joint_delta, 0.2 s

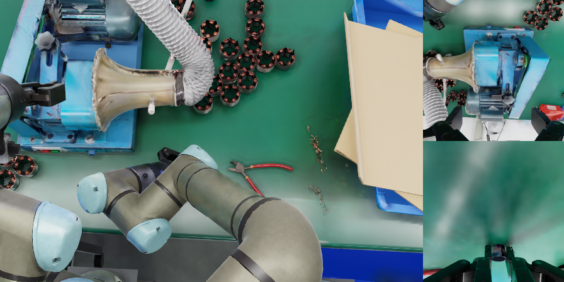R joints 138 -66 120 -127 -132 116, 321 44 18, 34 -61 -72, 87 50 -1, 20. L joints 74 -127 113 -104 -82 -16, 369 317 419, 48 0 -88, -3 100 -1, 87. Camera 73 -4 1256, 25 1 -97, 4 -100 0

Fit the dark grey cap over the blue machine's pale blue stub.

R441433542427610395480
